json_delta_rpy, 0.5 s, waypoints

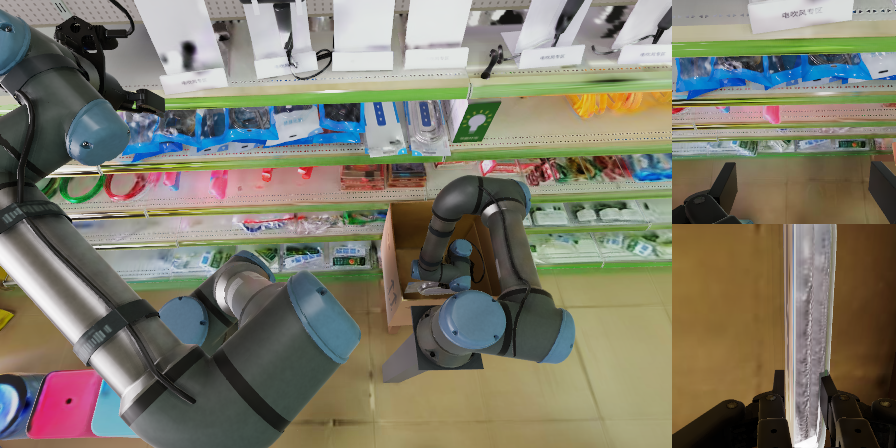R 334 -483 -587, -13 5 -99, -99 -4 13, 24. L 375 362 444, 51 2 -86, 0 -100 -2, 88. Camera -154 -33 953, 46 1 -89, -2 -100 -2

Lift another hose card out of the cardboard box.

{"right": {"position": {"x": 8.3, "y": 7.6, "z": 73.2}, "rotation": {"roll": 0.0, "pitch": -0.3, "yaw": 0.0}, "grip": 0.00}, "left": {"position": {"x": -0.3, "y": -4.1, "z": -1.9}, "rotation": {"roll": -0.1, "pitch": 0.4, "yaw": -0.4}}}
